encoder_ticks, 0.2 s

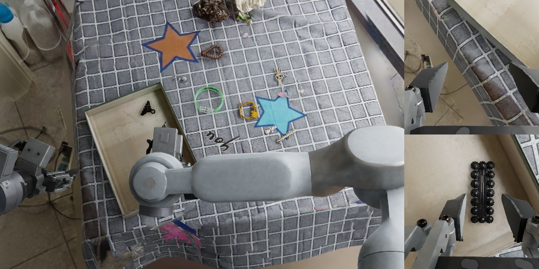R joints 7 85 -74 98 136 7 81, 370 120 38, 34 3 -94, 8 -100 0, 40. L joints -21 20 84 -135 -81 31 -16, 313 353 121, 52 -12 -85, -23 -97 0, 69. Camera 115 10 972, 35 6 -93, 16 -99 0
2133,3019,1209,3166,3598,2125,2965,40,1804,2280,3007,511,1132,2402,1870,69

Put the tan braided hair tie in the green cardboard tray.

2206,2916,1197,3294,3616,2037,2924,22,1804,2280,3007,511,1132,2402,1870,69
